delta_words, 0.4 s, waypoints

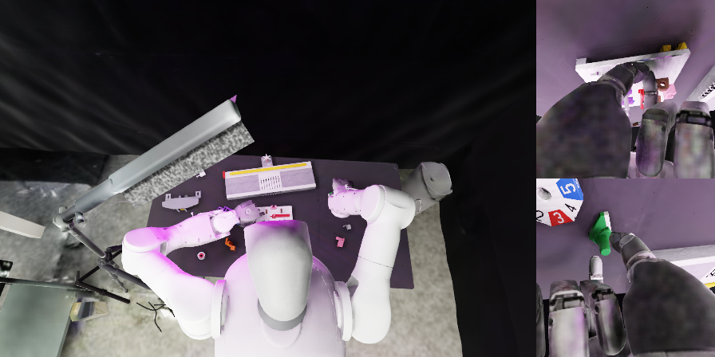R 293 1258 479, 0 100 1, -51 1 -86, 27, tips -44 -78 198, -43 -112 198, -26 -79 97, -5 -80 91, 14 -85 82. L -55 1274 368, 20 96 18, 72 -28 64, 0, tips -35 98 185, -37 104 187, -22 83 95, -3 85 90, 15 90 78. Camera 1301, -1 91 40, 100 1 0

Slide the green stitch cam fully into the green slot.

R down 12 near 1 tipaway 0 open 2t500500500i500500500 L right 0 tipaway 0t500500500i500500500
